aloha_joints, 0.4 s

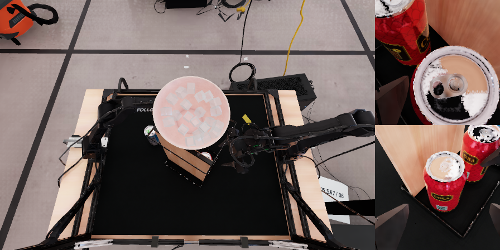R joints 6 63 35 -12 -1 0, -38 -134 148, -9 76 -64, 99 12 0, 77. L joints 16 127 103 -65 40 89, 9 15 95, -62 -18 -76, -28 96 0, 77. Camera -249 6 924, 41 1 -91, 1 -100 -1
[0.274, 2.219, 1.789, -1.132, 0.703, 1.554, 0.96, 0.106, 1.102, 0.615, -0.217, -0.014, -0.002, 0.97]

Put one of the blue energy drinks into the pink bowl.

[0.364, 2.155, 1.881, -1.333, 0.683, 1.632, 0.98, 0.106, 1.102, 0.615, -0.217, -0.014, -0.002, 0.97]
